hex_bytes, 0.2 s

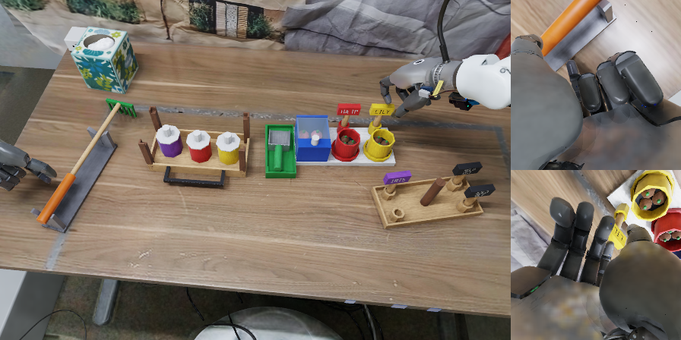R 308 649 585, -42 91 -1, -12 -4 99, 28, tips -73 144 235, -74 182 232, -92 134 186, -105 129 162, -108 128 139. L -452 708 436, 68 65 -35, -62 76 19, 39, tips -74 136 220, -73 188 220, -36 153 135, -15 153 131, 1 157 123. Camera 786, 0 84 54, 100 0 0

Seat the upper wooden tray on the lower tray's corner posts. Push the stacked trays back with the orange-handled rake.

7865F47A379E84179F9E38077EC80880581780A800800800800800800800800800800800800800800800902800800800800800800800800800800800800800800800
